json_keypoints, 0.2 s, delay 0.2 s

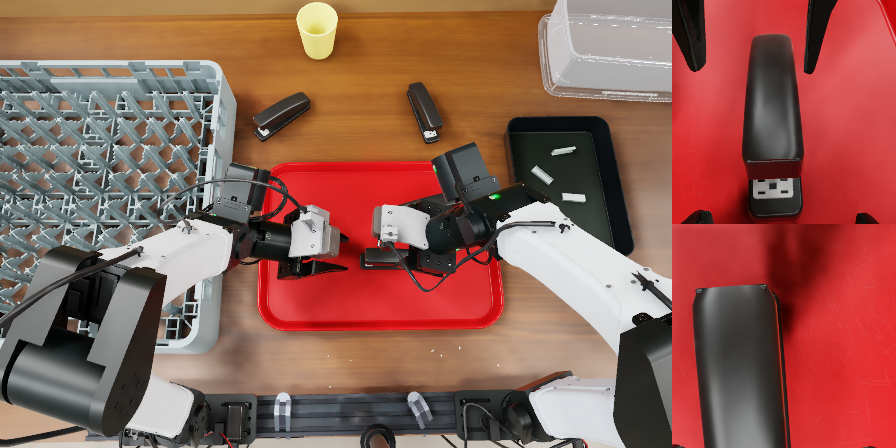R 252 -81 67, 4 45 -89, 99 -10 -1, 55. L 243 22 78, -7 -89 -46, -100 8 0, 46. Camera 64 30 785, 31 0 -95, -2 -100 0
{"right": {"points": [247.7, -135.9, 174.1, 215.0, -77.7, 67.6, 289.2, -85.2, 66.9]}, "left": {"points": [250.8, 128.3, 132.7, 210.0, 24.5, 77.5, 275.6, 19.4, 77.8]}}

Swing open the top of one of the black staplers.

{"right": {"points": [238.9, -161.7, 166.9, 202.9, -79.2, 79.1, 277.5, -83.7, 76.1]}, "left": {"points": [246.4, 122.0, 105.4, 208.5, 18.3, 48.1, 274.0, 16.3, 45.8]}}
